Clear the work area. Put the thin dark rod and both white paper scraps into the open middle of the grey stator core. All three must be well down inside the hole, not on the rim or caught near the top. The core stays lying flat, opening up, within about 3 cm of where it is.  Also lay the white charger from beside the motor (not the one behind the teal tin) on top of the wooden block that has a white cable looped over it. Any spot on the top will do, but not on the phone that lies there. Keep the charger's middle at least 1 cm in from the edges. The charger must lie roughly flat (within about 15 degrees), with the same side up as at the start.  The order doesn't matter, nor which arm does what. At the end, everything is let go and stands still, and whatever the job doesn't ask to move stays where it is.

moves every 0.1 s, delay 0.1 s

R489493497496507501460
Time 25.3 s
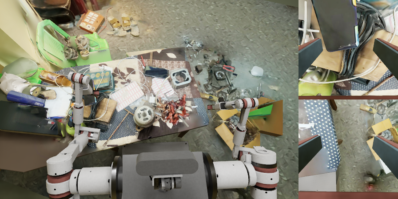C570 R600794341497597525600502505078e619781270 L398786356497600502600502507079e396767293

R481487493492514501460 L501499502
R471480494492515501460 L501499502
R465477493492515501469 L501499502
R479486498496508501484
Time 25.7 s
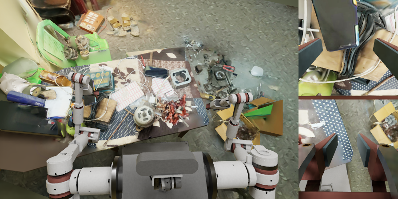C570 R589787337500599512598503481023e610779279 L398786356497600502600502507079e396767293

R495496501500501500494
R502500500
R502501500
R502501500
R503500500
R502500500
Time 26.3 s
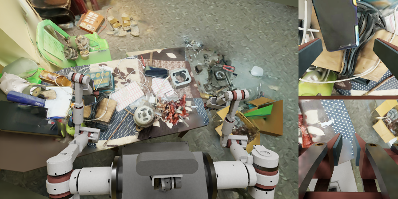C570 R587785337499599512598503480017e605778284 L398786356497600503600502507079e396767293

hold
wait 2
R491505497499502500500e493502497
R469516490496507501500e475506490
R446525482493511502500e457508482
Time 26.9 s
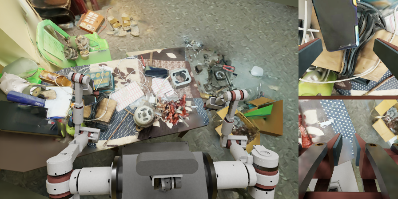C570 R584787336500599510597502476017e603778282 L398786356497600503600502507079e396767293

R434526476492511502500e448507477
R438521475494509501500e452504477
R458512482496506500500e468502484
R484504493e487500494
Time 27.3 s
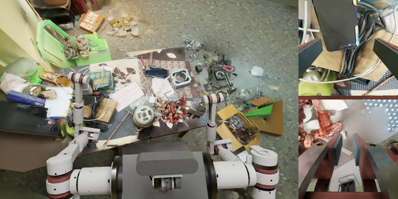C570 R560797326500600501592500461017e586781274 L398786356497600503600502507079e396767293

R496500499
hold
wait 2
R503511500500504501500e502503489
R507532499500510501500e503508470
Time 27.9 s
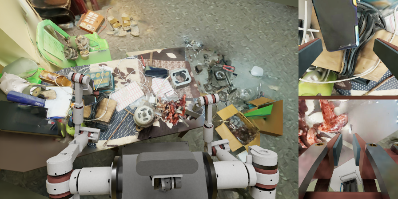C570 R558799325499600501591501458017e583781270 L398786356497600503600502507079e396767293

R508536496500511500500e503508467
R505518494499505499500e502504483
R501503497
hold
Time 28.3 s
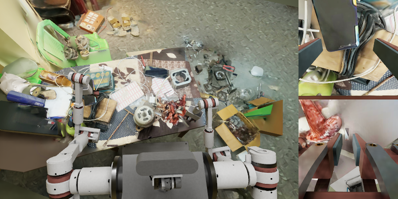C570 R560808325499600501586501450017e584783262 L398786356497600503600502507079e396767293

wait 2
R500501500
R501502500
R501502499
R501502499
R500502500
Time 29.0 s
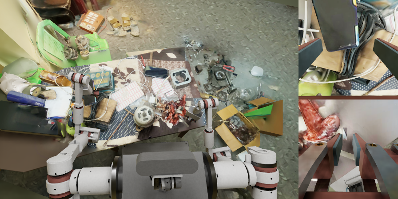C570 R560809324500600500586500449017e584783262 L398786356497600503600502507079e396767293

R500502500
R500502499
R500502500
R500502500e507501500
